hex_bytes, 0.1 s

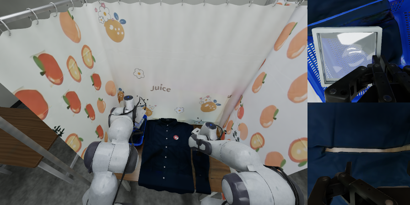R 346 1026 467, -3 100 0, -14 0 -99, 88. L -189 964 668, -1 100 2, -39 2 -92, 8. Camera 1152, 0 71 70, 100 1 0

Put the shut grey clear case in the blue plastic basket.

8008008008008008000017667D28027FC7F6748FFF
